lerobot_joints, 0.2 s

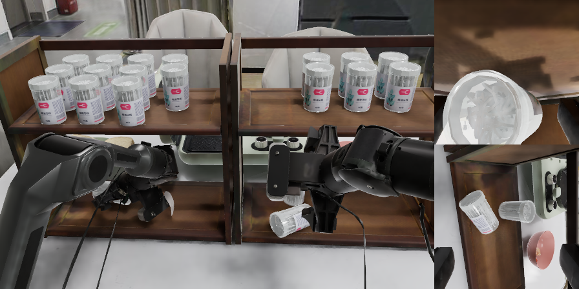R joints 40 69 -50 -38 36 -25, 296 -128 216, 73 17 -66, 68 -8 73, 83. L joints -23 130 -89 60 58 70, 489 279 43, 41 65 -64, -82 57 5, 83. Camera -249 -31 604, 86 8 -50, 7 -100 -3
{"right_j1.pos": 40.3, "right_j2.pos": 68.6, "right_j3.pos": -50.1, "right_j4.pos": -38.2, "right_j5.pos": 36.4, "right_j6.pos": -24.7, "right_grip.pos": 99, "left_j1.pos": -22.9, "left_j2.pos": 130.2, "left_j3.pos": -89.2, "left_j4.pos": 59.5, "left_j5.pos": 58.5, "left_j6.pos": 69.7, "left_grip.pos": 99}

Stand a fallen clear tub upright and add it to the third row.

{"right_j1.pos": 41.3, "right_j2.pos": 77.8, "right_j3.pos": -50.9, "right_j4.pos": -43.0, "right_j5.pos": 41.0, "right_j6.pos": -39.0, "right_grip.pos": 100, "left_j1.pos": -22.9, "left_j2.pos": 130.2, "left_j3.pos": -89.2, "left_j4.pos": 59.7, "left_j5.pos": 58.1, "left_j6.pos": 69.9, "left_grip.pos": 52}
